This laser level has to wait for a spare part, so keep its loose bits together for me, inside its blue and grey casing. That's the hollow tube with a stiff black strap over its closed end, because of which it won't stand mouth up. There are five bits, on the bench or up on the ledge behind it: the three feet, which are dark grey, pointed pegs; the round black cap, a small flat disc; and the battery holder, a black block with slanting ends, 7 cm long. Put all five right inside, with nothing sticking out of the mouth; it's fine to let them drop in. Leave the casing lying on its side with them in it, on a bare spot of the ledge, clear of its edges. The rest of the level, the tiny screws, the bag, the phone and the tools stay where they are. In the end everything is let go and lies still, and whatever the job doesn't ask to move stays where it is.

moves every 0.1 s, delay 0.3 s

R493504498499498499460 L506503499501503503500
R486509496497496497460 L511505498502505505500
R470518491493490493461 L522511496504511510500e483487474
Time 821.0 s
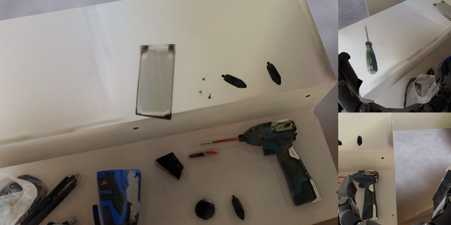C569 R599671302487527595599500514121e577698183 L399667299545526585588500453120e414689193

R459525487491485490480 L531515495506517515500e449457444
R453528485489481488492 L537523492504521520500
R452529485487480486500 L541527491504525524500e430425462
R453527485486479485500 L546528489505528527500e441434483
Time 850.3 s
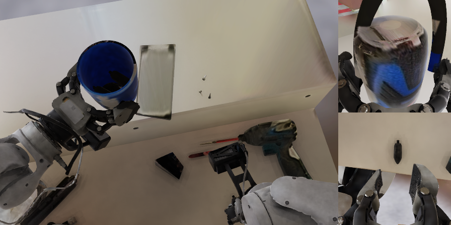C569 R538717281494598517593499536043e611628241 L478663330573493568432499573116e398604259

hold
hold
R500508502500501500500
R499515503
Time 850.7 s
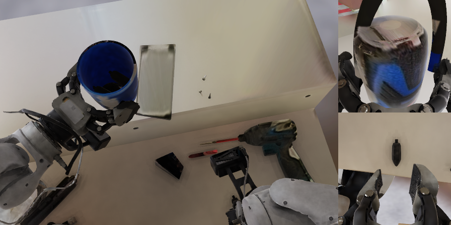C569 R539721280494598516593500536043e610631241 L478663330573493568432499573116e398604259

R499524503
R498529504
R499526502
R499520501
R499513501
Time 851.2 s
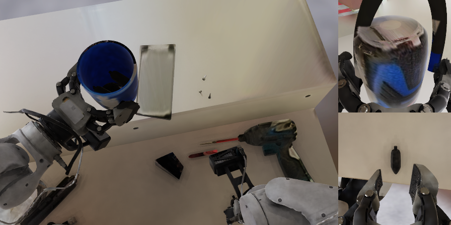C569 R539727282494598517594500535043e609634242 L478663330573493568432499573116e398604259

R499509500
R500504500
hold
hold
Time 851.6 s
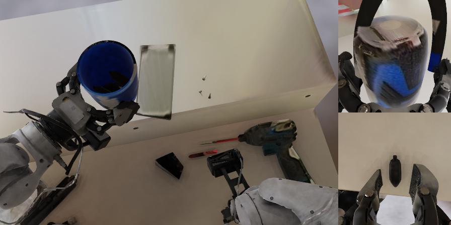C569 R538734283494598516594500535043e607638243 L478663330573493568432499573116e398604259

hold
R500500501499501500463
R500500500499501500463
R499500500500500500475
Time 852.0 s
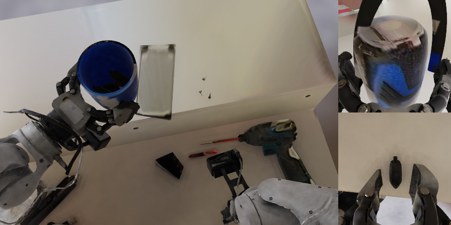C569 R538735283494598516594500535043e607638243 L478663330573493568432499573116e398604259

R499500499500500500488
R499500499500500500488
R499500500500500500488
hold
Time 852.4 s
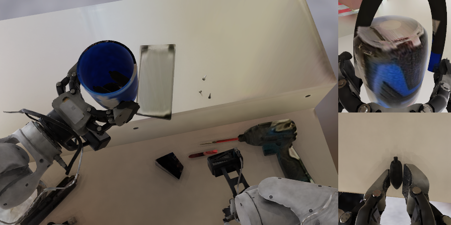C569 R539735283494599516594500534018e607638244 L478663330573493568432499573116e398604259

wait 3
R500487500
R500474501
R498458504501499501490
R497451505502499501490
R494441507504498502490
R491434508505497502490
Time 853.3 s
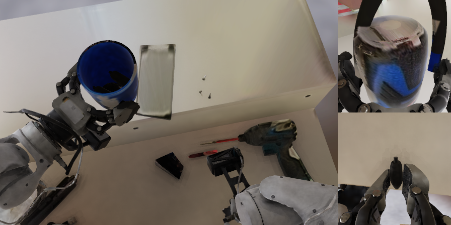C569 R538729282494599515594500534018e608635243 L478663330573493568432499573116e398604259

R488430512506497502490
R485430514506496503490e500475497
R480432516506496503490e495478500
R476433517507496503490
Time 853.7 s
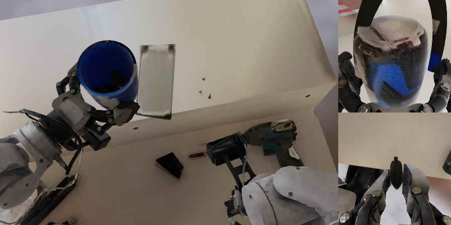C569 R535706284492598518593501537018e610624242 L478663330573493568432499573116e398604259

R472436521507496503490
R470438523507496503490
R465442525507496503490
R462445526506496503490
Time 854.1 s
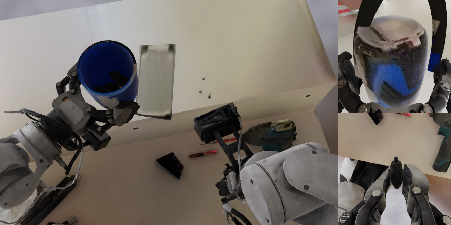C569 R527679289487596525591502542018e607614242 L478663330573493568432499573116e398604259

R458450528506496503490
R455453530506496503490
R451459531505496502490e452477510
R449464533505497502490e447480509
